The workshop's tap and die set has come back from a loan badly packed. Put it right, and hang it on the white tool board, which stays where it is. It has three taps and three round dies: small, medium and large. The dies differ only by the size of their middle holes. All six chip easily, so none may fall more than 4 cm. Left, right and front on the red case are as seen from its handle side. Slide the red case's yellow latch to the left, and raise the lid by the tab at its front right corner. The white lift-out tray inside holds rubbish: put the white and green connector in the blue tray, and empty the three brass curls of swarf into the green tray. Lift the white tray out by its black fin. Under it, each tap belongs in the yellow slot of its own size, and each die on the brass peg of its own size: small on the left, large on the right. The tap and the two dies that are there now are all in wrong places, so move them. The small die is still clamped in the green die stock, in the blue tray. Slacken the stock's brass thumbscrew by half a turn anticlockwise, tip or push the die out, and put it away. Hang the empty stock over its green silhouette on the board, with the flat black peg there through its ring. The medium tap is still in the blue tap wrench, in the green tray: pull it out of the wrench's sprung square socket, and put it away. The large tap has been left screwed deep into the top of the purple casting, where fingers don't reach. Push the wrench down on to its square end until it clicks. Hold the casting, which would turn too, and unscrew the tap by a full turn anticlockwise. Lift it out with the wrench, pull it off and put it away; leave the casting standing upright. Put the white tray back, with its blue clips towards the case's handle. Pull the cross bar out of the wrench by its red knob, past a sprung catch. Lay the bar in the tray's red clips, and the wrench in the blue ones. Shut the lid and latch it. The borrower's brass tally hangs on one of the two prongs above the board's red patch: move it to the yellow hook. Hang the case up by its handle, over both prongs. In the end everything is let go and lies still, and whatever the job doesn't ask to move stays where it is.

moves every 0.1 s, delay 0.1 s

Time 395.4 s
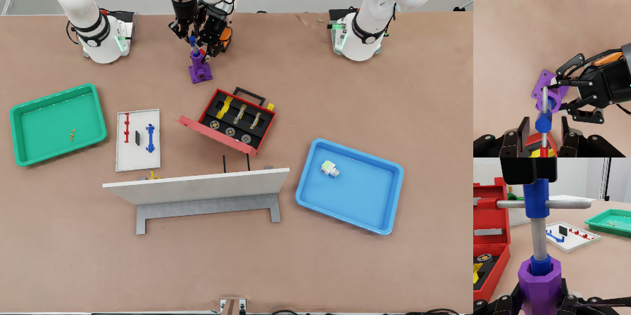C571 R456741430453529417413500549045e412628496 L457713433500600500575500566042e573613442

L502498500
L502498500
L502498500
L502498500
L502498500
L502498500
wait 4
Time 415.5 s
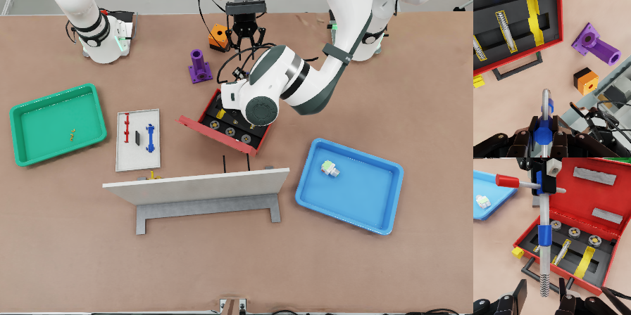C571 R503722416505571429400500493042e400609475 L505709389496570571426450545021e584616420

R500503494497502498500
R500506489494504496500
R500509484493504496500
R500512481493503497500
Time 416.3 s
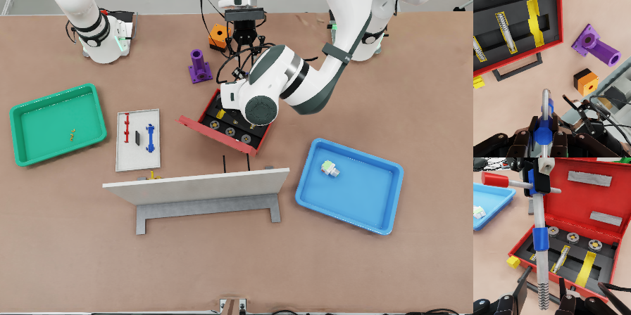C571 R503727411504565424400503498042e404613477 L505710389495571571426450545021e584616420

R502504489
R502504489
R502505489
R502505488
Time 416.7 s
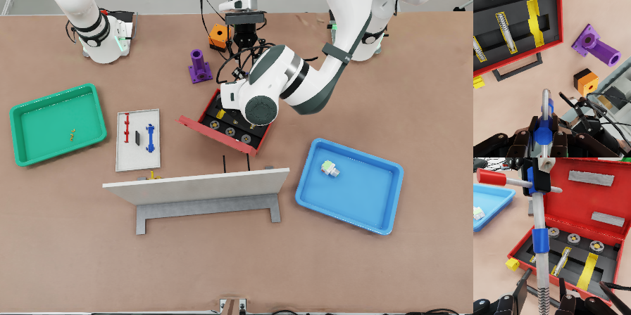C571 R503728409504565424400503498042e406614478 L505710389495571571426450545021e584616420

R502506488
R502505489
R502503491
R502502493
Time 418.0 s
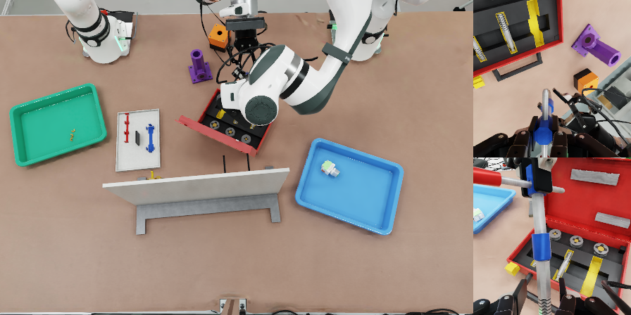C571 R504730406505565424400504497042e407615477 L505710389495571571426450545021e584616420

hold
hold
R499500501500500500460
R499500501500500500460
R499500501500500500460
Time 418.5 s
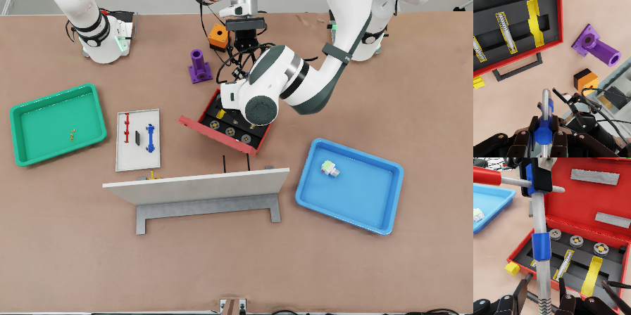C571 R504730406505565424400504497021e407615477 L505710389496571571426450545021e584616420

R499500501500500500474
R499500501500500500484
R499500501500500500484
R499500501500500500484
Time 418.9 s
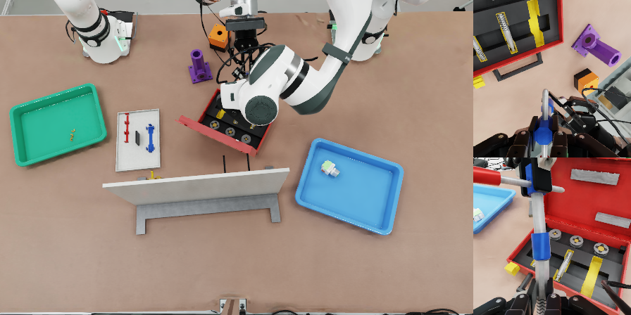C571 R504730406505565424400504497016e407615477 L505710389496571571426450545021e584616420

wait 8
R499499501504498502490
R498498502507497503490
R498499504509497504490 L501494494
R498500506510497504490 L501488488
R498502509510498503490 L501482483
R499505513509498502490 L502478480
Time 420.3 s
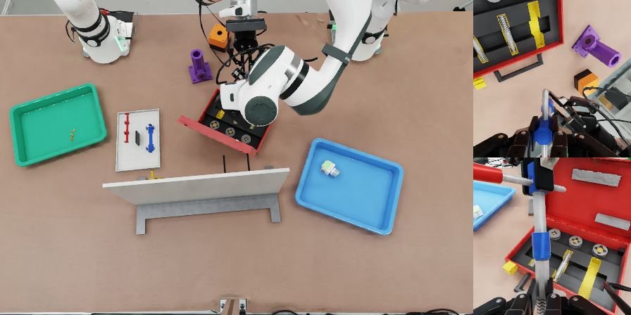C571 R504730405504567426400502495016e407615477 L505708387495571570426450545021e584617419

R499507515507498501490 L503477480
R497507514506499502490 L504481482
R496505510506500501490 L505488487
R496504508505501501490 L506492489
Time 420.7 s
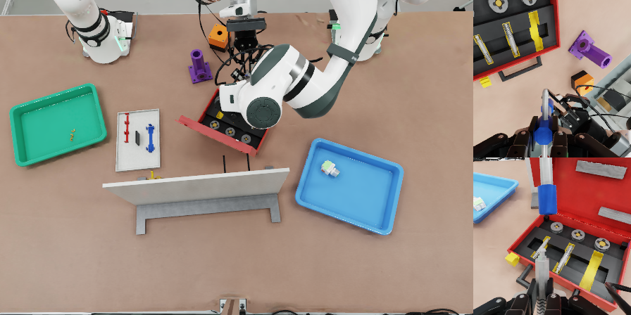C571 R504732408506568427400501493016e407614476 L504701381494572570426450545021e584618417

R496503507505501501490 L506494491
R496503507505502501490 L507494492
R497503507505502501490 L507494493
R497503506504502501490 L507494493
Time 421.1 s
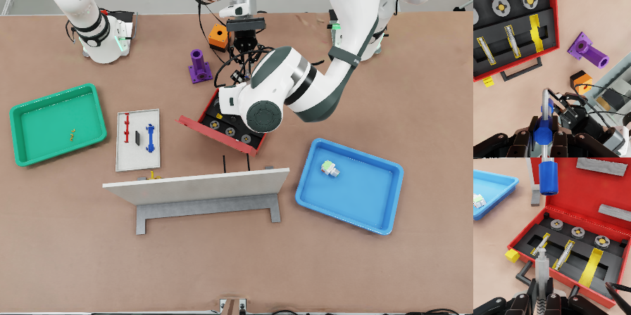C571 R504733409506569428400501493016e407614477 L504699378494571570426449545021e583620416

R497505507504502501490 L507497496
R496506508504502501490 L507499498
R496506507504502501490 L507501499
R497505506504502500490 L508501500
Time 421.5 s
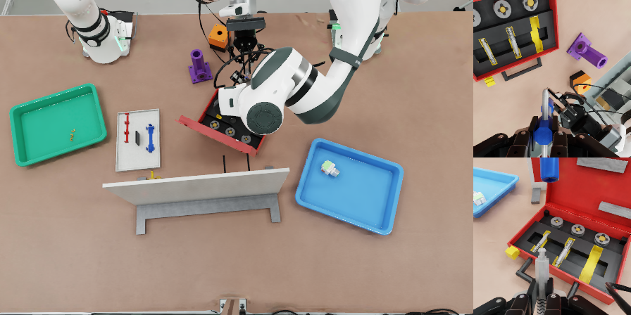C571 R504734411506569428400501492016e407615477 L504698377494571570426449545021e583620415

R497504504503502500490 L508501500
R498503503503502500490 L507500500
R498502503503502500490 L504500500
R499502503503502500490
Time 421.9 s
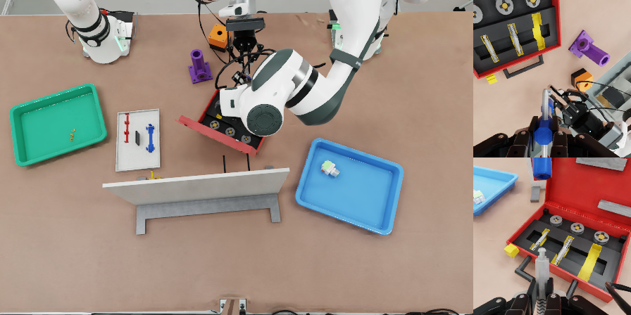C571 R503734411506569428400501493016e407615477 L505698377495570571426450545021e583621414

R499502503503502500490
hold
hold
hold
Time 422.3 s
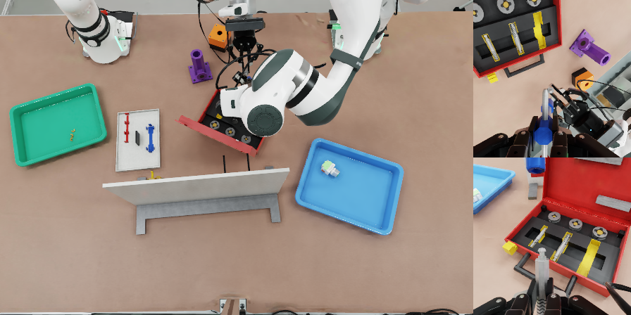C571 R503735412505571430400502495016e407615477 L506698377496570571426450545021e583621414

R501498498
R501497499
R502497499
R502497500
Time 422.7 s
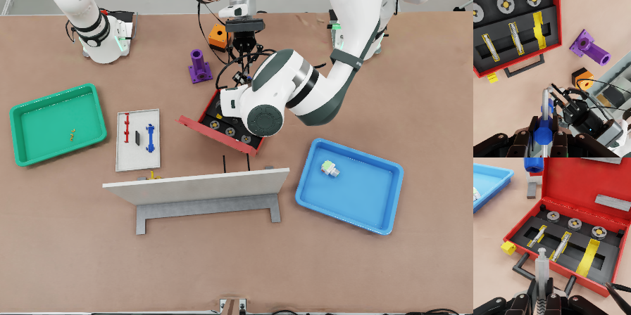C571 R503735412504571430400501495016e407615476 L506698377496570571426450545021e583621414

R501498501
hold
hold
hold
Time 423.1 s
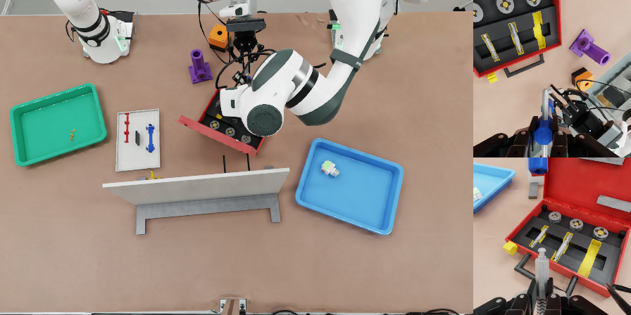C571 R503734412505571430400501494016e407614476 L505698377496570571426450545021e583621414

R498499500
R498499500
R498499500
R498500500
R498500500
R498500500
R498500500
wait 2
R493501493504502499490 L511499501499503504490
R487502486508505498490 L522498502499506507490
R479502476513508496490 L536496504499509510490
R475502470516509494490 L547493508500511512490
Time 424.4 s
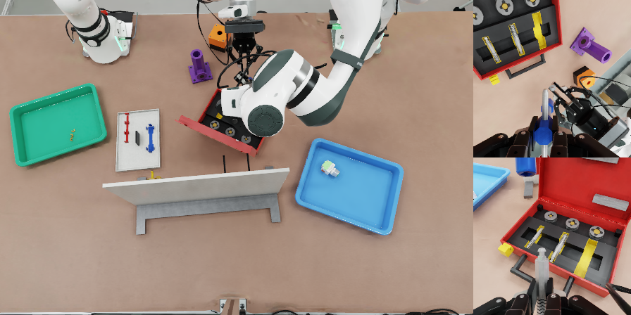C571 R500735407501576435400502501016e406613472 L510699376497571571433446551021e585619415

R477502473515508494490 L547491511500510511490
R475502473516509494490 L550489515499510512490
R474504475516510494490 L552488518499511513490
R478505479514509495490 L547490519499510512490
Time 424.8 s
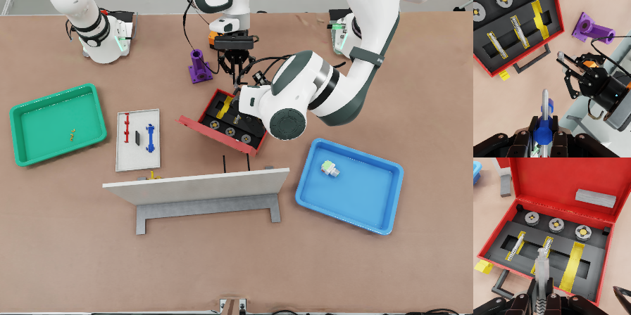C571 R492735399499584446401505511015e403610465 L521697376497570571444440557021e590615417

R479507479514509495490 L549491518499510512490
R479509478515510496490 L551492518498511513490
R483509481514510496490 L546494517498510512490
R485511481513511496490 L548494517498510513490
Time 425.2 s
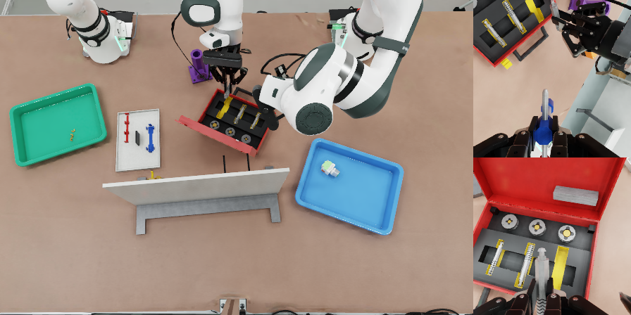C571 R485737392496591460403505523015e400608459 L533695378498570572459434563021e596609421

R487514482514512496490 L550494517498510513490
R490515486512511497490 L546494516498509512490
R494517488511510498490 L548494517498510513490
R498519490509510499490 L546494517498510513490
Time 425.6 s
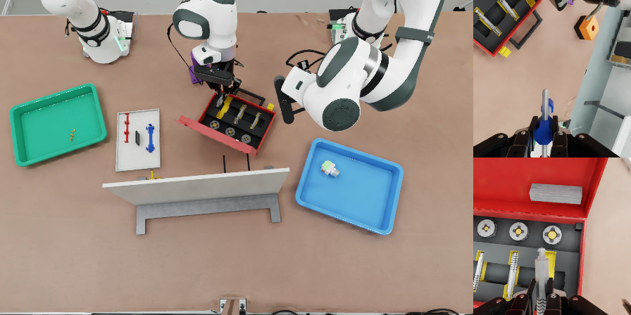C571 R480741388495597474406504534015e400608454 L546694379498570571475431567021e602605426

R501520491508509500490 L544494518498509512490
R504517491505506501490 L532495517499506509490
R505520490502505501490 L528495516499505508490
R506523490501504502490 L525496516499505507490
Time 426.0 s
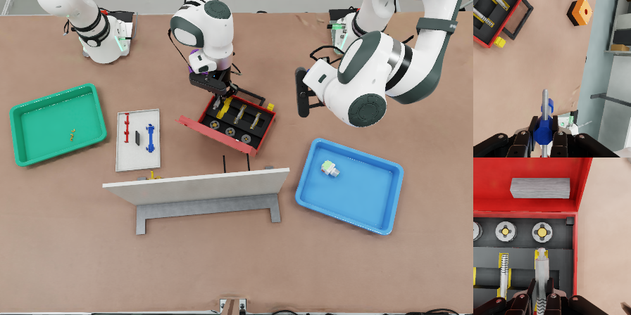C571 R478743388495598483409502541015e400609451 L555693380497570571487429569021e606602430

R506525490501504502490 L524497515499505506490
R507524490500503502490 L522497514499504506490
R507523489 L517496514500502505490
R507522489 L513496513500501503490
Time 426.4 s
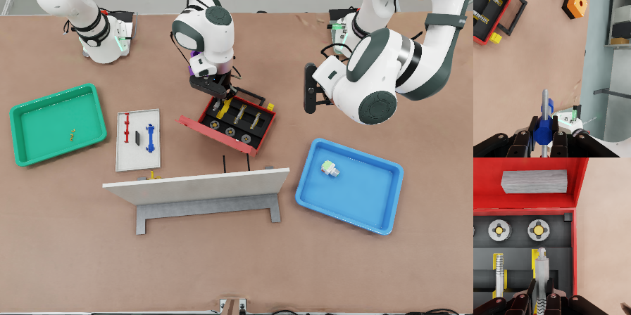C571 R478747388494599486410500543015e402610450 L560693381497570571494429570021e607601431

R507522489 L510497513
R507522489 L508497513
R508522488 L507497513
R508520488 L507497512
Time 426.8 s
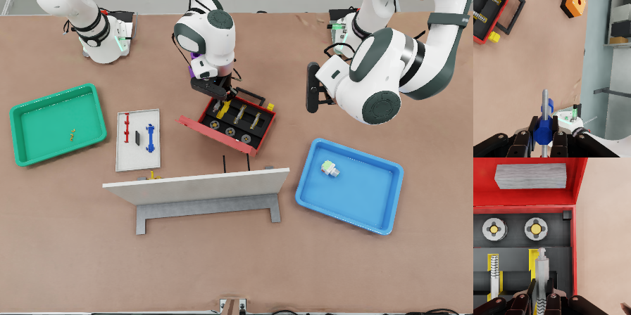C571 R478749389492599486410499543015e404611450 L561693381497570571495429570021e608601432

R508517488 L507497511
R508515488 L505498509
R508513488 L503500505
R508512488 L500501502
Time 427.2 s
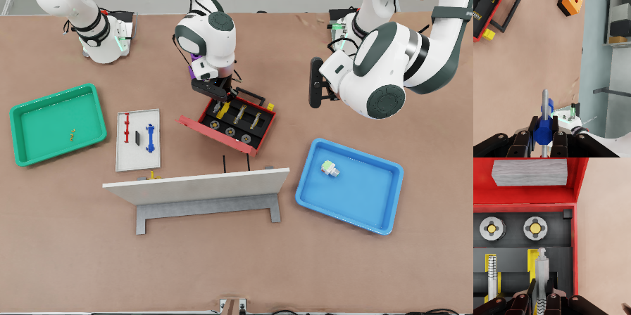C571 R479751389493599486410499543015e406612450 L563691384497570571495429570021e609600435

R506512489 L498503499
R504510492 L497504496
R502507496 L496503496
R501503499 L497503496
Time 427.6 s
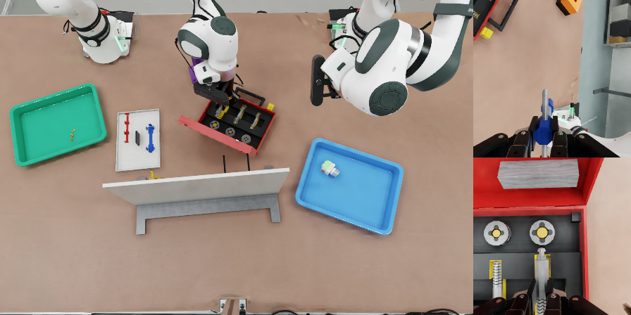C571 R480754386492598484410500544015e408615449 L563691385496570571495429570021e610599436

L497502497
R499496502 L497502498
R498496502 L497501498
R498496502 L498501498
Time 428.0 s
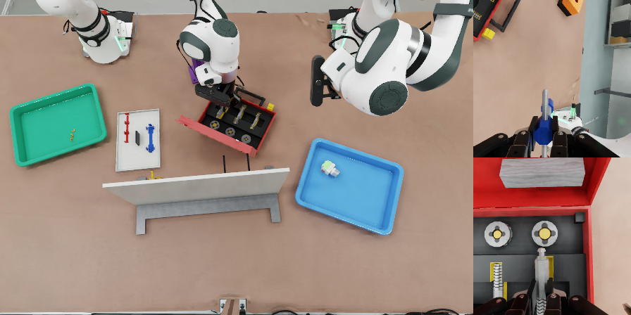C571 R481755385492598484410500544015e409616449 L563692384496571571495429571021e610599436

R497496503 L498501498
R497496503 L498501498
R498496503 L498501498
R497496503 L499500498
R497497503 L499499498
R497497503 L499499498
R496499503 L499498498
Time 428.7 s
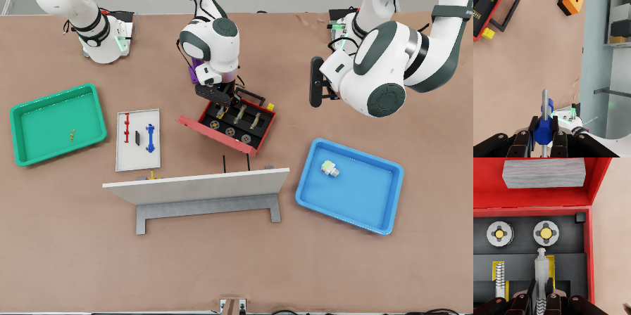C571 R481754385493598484410501544015e409615449 L563692384497571571495429570021e610600435

R496500502 L499498499
R497500502
hold
hold
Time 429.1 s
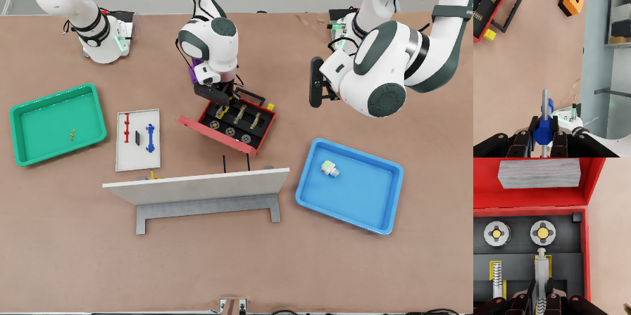C571 R480754386493598484410500544015e408615449 L562692384496571570495429571021e610600435

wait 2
R501502500
R502504501
R504506501
R505508501
R505510501
R505512501
R506513501
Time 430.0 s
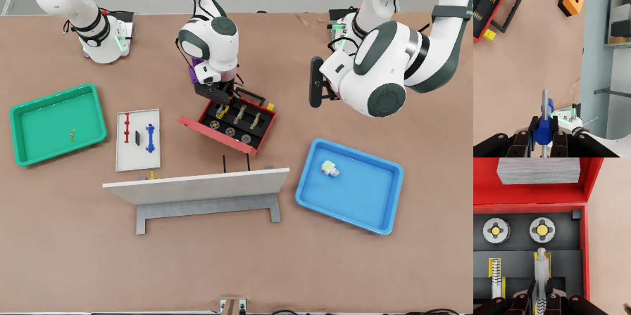C571 R480754387493599485410500543015e408615449 L562692384496571571496429570021e610600435

R506514502500501500490
R507515502
R507516501
R508516501500501499490
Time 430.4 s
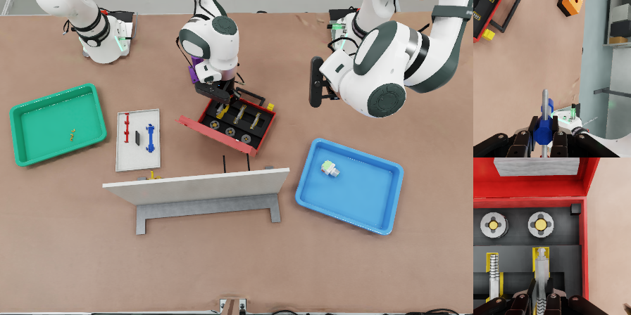C571 R481755389493599486410499543015e409615450 L562692384496570571496429570021e610600435

R508517501
R508517499501501499490
R508517498503501498490
R508517497504501497490
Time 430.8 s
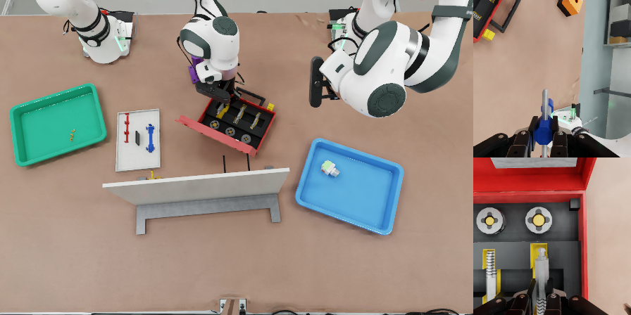C571 R481756390493599487410499544015e409615449 L562692384496570571496429570021e610600435

R508517496506500496490
R508518496507499496490
R507518497507499496490
R507519497507499496490
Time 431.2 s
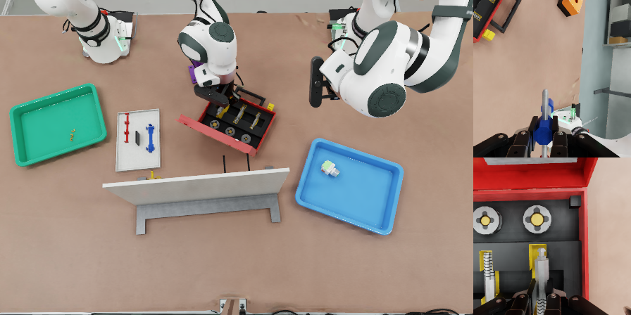C571 R481757390496600494411499545015e408615446 L562692384496570571496429570021e610600435

R507519497507499496490
R507519497505499497490
R507518497503500498490
R507517497
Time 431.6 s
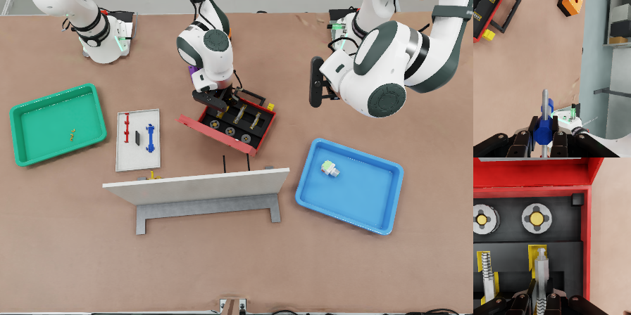C571 R481757390500600500410500544015e407615444 L562692384496570571496429570021e610600435

R506517497
R506517497
R505517497
R505517496
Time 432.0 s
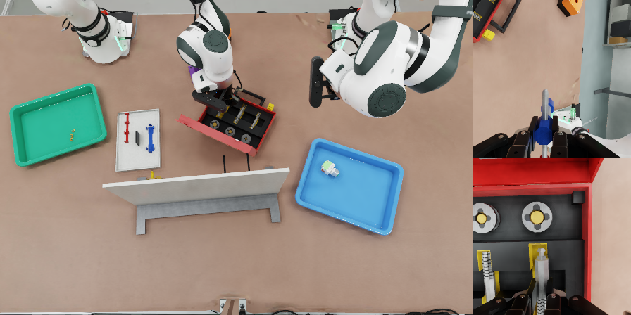C571 R482758390500600500411500545015e407615443 L562692384496570571496429570021e610600435

R504517496
R504516497
R503515497
R503515497
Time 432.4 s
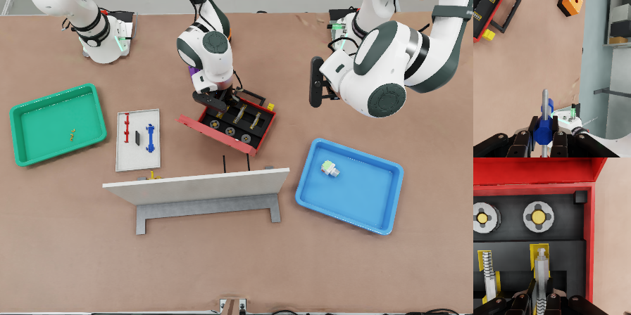C571 R482758390501600501410500544015e408616443 L562692384496570571495429570021e610600435

R503511496498500502490
R503507496496500502490
R502503496495500503490
R502500496493500504490
R501496495492500504490
R501492495492500504490
R500490493491500505490
R498488492491501505490
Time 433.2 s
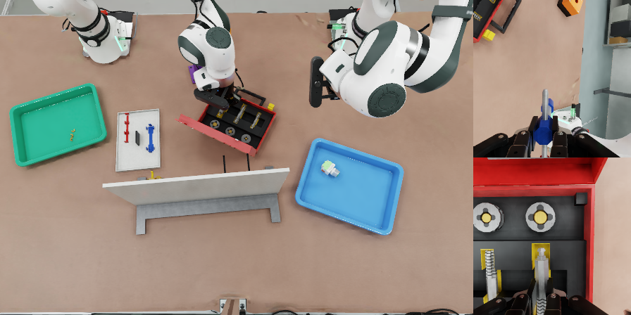C571 R482757390498600496410500544015e408615445 L562692384496570571495429570021e610600435

R496488489490501505490
R495488487490501505490
R494489486491501505490
R494491488493501504490
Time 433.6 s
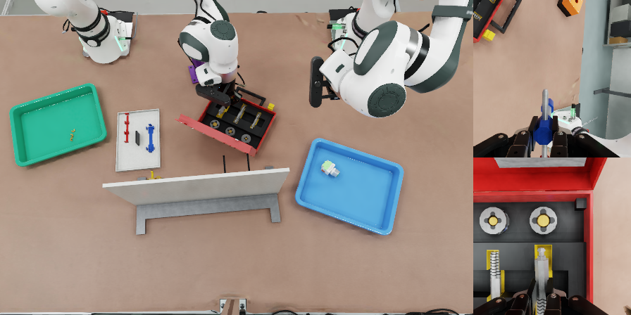C571 R482755389495599489410500544015e409615448 L562692384496570571495429570021e610600435

R495493490495501503490
R496494491496501502490
R496494491496501502490
R496494491496501502490
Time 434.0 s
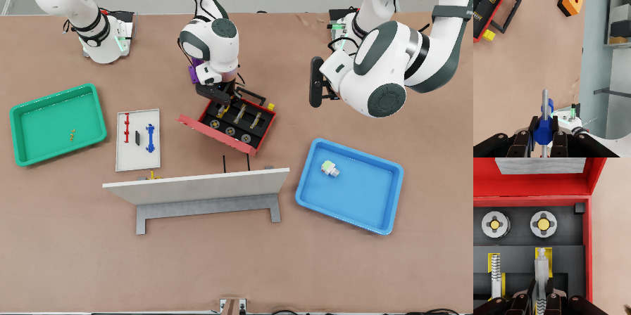C571 R482755389494599488410500544015e409615449 L562692384496570571495429570021e610600435

R496494492496500502490
R497495494497500502490
R498496497
R500497499
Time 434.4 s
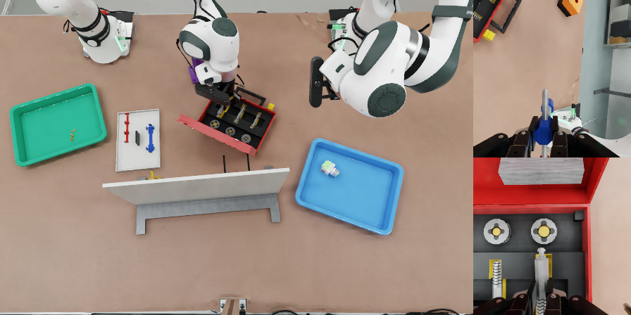C571 R481754387492598485410500544015e409615449 L562692384496570571495429570021e610600435

R501497500
R501498500
hold
hold
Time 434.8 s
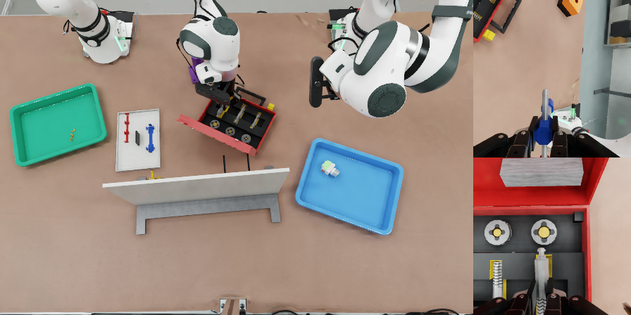C571 R481754387492598484410500544015e409615449 L562692384496570571495429570021e610600435

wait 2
R500501501
R501504501
R502506502501501500490
R502508502
R503510503
R505512504
R505513505
R506514506
R507515507501501499490
R508515507
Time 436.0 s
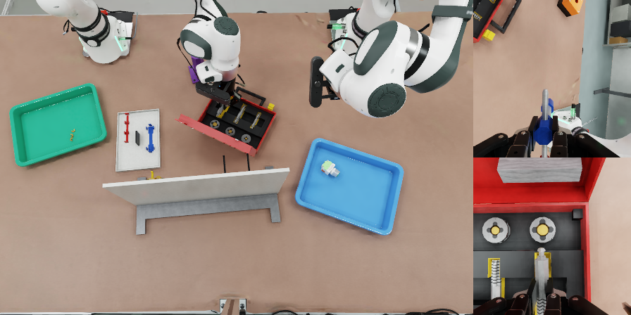C571 R481755388491598485410499544015e409615449 L562692384496570571495429570021e610600435

R508515507
R509515507502501498490
R509515505503501497490
R509515504504501496490
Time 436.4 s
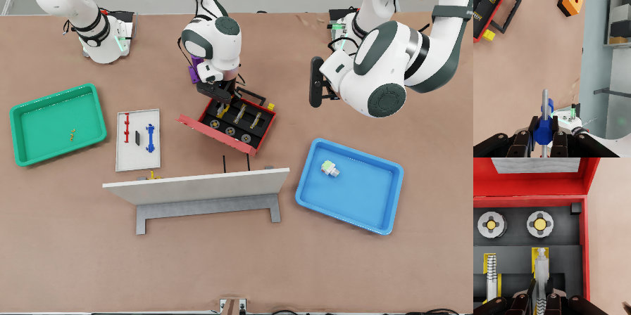C571 R481756390491598485410499544015e410616449 L562692384496570571495429570021e610600435

R508516503506501495490
R507517502508501494490
R505517500509500494490
R505517500510499494490
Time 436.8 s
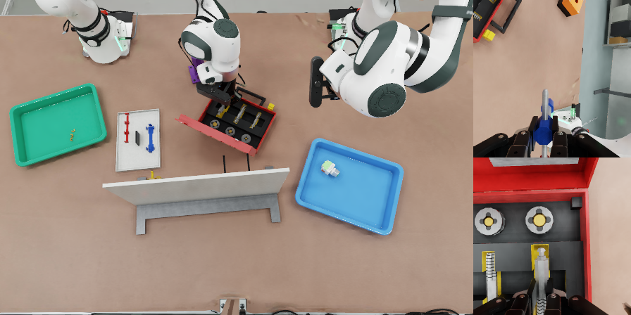C571 R482757390494599490411499546015e409616447 L562692384496570571495429570021e610600435

R505517501510499494490
R505516501509499494490
R505515501507499495490
R505514501505499497490
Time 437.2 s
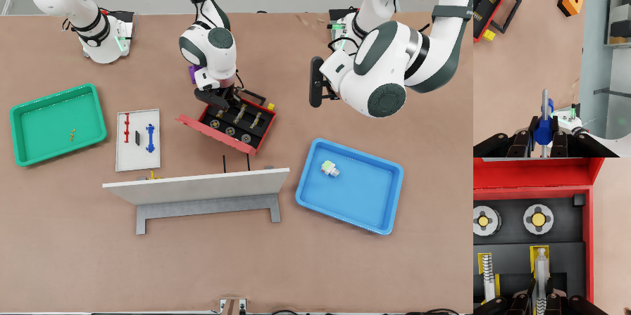C571 R482759390498600497411499546015e409616444 L562692384496570571495429570021e610600435

R505513502503500497490
R505512502503500498490
R505512502503500498490
R505511501
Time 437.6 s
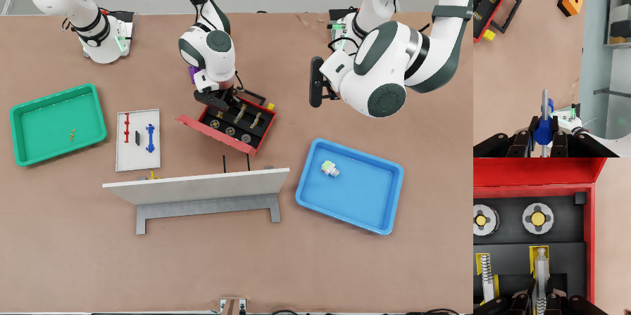C571 R482760390498600499411499546015e409617443 L562692384496570571495429570021e610600435

R504508500
R504505500
R504503500
R504503500
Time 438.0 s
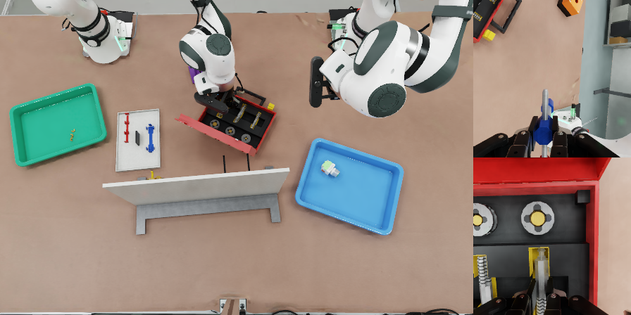C571 R482761390499600500411499546016e410617442 L562692384496570571495429570021e610600435

R504504500
R503504500
R503504500
R503504500
R501502500500500499515
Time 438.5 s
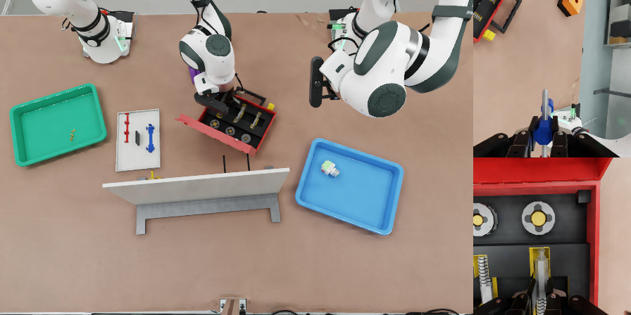C571 R482761390499600501411499546016e410618442 L562692384496570571495429570021e610600435

R499500500500500499515
R499500500499500499515
R499500500499500500509
R498490500
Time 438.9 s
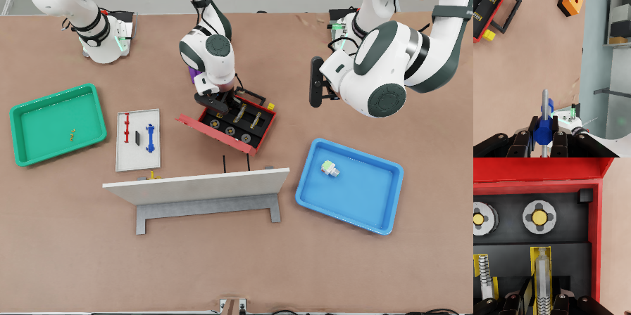C571 R483761390500600500411500545030e410618442 L562692384496570571495429570021e610600435

R497480500
R497467500
R495456500
R476448502500497501500
